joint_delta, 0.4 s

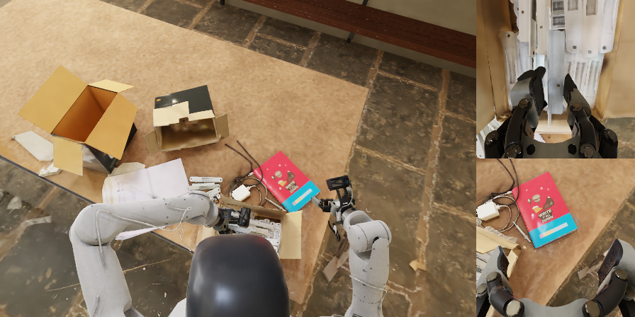R joints -78 -52 111 -124 -39 -4 79, 458 -350 254, 78 20 -60, 24 -97 -1, 121. L joints -22 -65 37 -99 14 -24 -20, 367 -5 110, -4 -51 -86, -99 15 -4, 21. Camera 70 -4 1225, 48 -1 -88, 0 -100 2

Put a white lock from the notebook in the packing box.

L545478511531529516522479
